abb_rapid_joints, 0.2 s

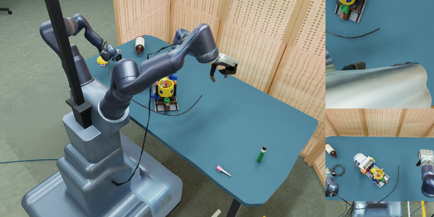R joints 64 -46 43 -113 46 72 -88, 463 -280 286, 6 17 -98, 96 -29 1, 55, tips -13 84 129, -27 129 150, -30 77 98, -43 78 81, -58 81 72. L joints -43 -89 -23 -76 -11 69 51, 425 434 26, 20 -16 -97, 64 77 1, 33, tips -3 90 120, 15 116 148, 17 78 90, 32 83 76, 51 85 69. Camera -399 -758 994, 52 50 -69, 70 -71 1
T_ROB_R: MoveAbsJ [64.2,-45.9,42.5,-112.9,45.7,72.3,-88.3], vmax, fine, tool0;
T_ROB_R: g_MoveTo 54.6;
T_ROB_R: Set_thumb [-12.7,84.1,129.1];
T_ROB_R: Set_index [-26.7,128.9,149.7];
T_ROB_R: Set_middle [-29.7,76.6,97.7];
T_ROB_R: Set_ring [-42.8,78.3,81.2];
T_ROB_R: Set_little [-58.4,81.0,72.2];
T_ROB_L: MoveAbsJ [-43.4,-89.1,-22.5,-75.7,-11.2,69.3,51.2], vmax, fine, tool0;
T_ROB_L: g_MoveTo 32.9;
T_ROB_L: Set_thumb [-2.5,89.7,119.8];
T_ROB_L: Set_index [15.3,116.2,147.7];
T_ROB_L: Set_middle [16.8,78.2,90.4];
T_ROB_L: Set_ring [31.8,83.3,75.8];
T_ROB_L: Set_little [50.5,85.5,68.5];

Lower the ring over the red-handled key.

T_ROB_R: g_MoveTo 59.8;
T_ROB_R: Set_thumb [-12.5,84.9,128.2];
T_ROB_R: Set_index [-26.7,128.6,149.7];
T_ROB_R: Set_ring [-42.9,78.2,81.4];
T_ROB_L: g_MoveTo 0.0;
T_ROB_L: Set_thumb [-3.4,92.7,113.4];
T_ROB_L: Set_index [15.5,108.7,145.1];
